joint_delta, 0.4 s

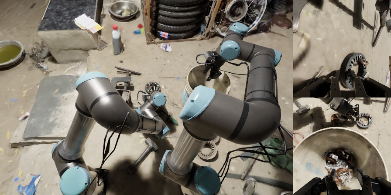R joints 62 -79 86 -91 -82 54, 558 -386 265, -3 17 -98, 99 14 0, 55. L joints 35 -54 112 -172 -54 38, 597 -77 27, 66 6 -74, 74 6 67, 30. Camera -88 -15 989, 56 -1 -83, -1 -100 1

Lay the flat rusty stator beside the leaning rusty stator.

R500500500500500500501 L496480506514501495499
